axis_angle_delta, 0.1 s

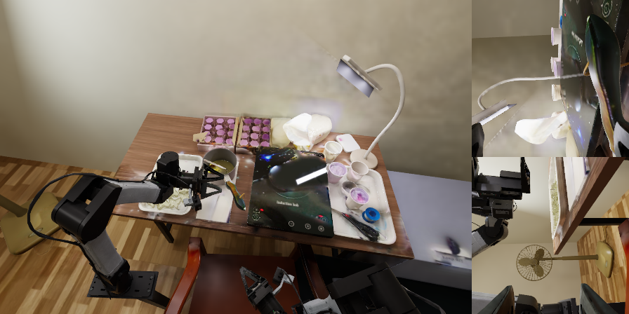R 28 2 85, 77 63 -8, -3 -8 -100, 45. L 297 98 162, -1 -99 -13, 2 13 -99, 91. Camera -126 22 847, 62 2 -78, 3 -100 0

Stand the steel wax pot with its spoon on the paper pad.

right position: 0.0 -0.4 -0.4; rotation: -0.57 0.10 0.82 1.8; gripper: 4.6
left position: -1.5 0.8 3.3; rotation: 0.18 0.98 -0.06 5.9; gripper: 9.2
